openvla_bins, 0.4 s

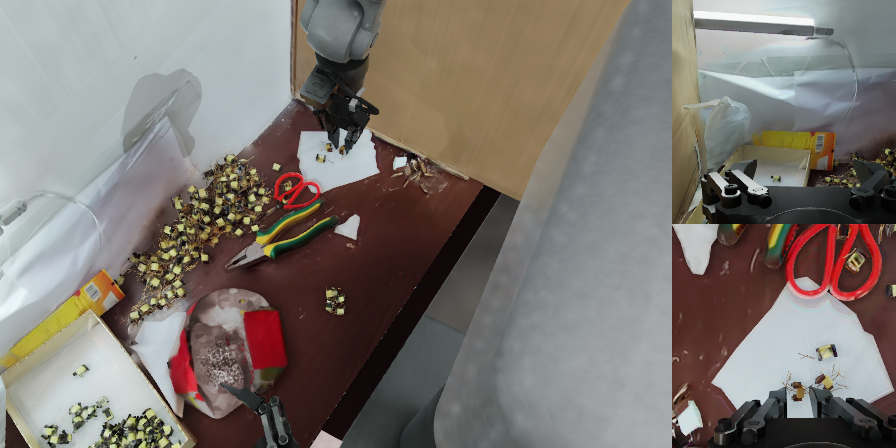R 12 -138 995, 3 41 91, -88 -42 22, 22. L -149 211 593, -77 -36 53, 59 -71 38, 89. Camera 842, 0 -45 -89

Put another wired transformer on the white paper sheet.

127 155 82 126 118 95 94 128 128 128 128 128 128 255
